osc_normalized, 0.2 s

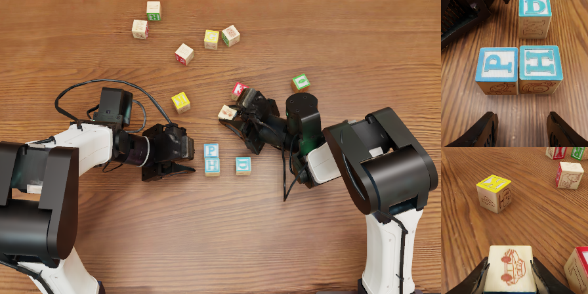R 390 -1 20, 46 82 -34, 87 -49 1, 29. L 292 82 23, 1 -79 -61, -100 -1 0, 33. Camera 33 25 893, 31 -1 -95, -2 -100 0

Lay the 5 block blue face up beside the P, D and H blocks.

[0.003, 0.004, 0.142, -0.032, 0.055, -0.033, 0.64, 0.002, 0.002, 0.005, -0.001, -0.004, 0.000, 0.34]
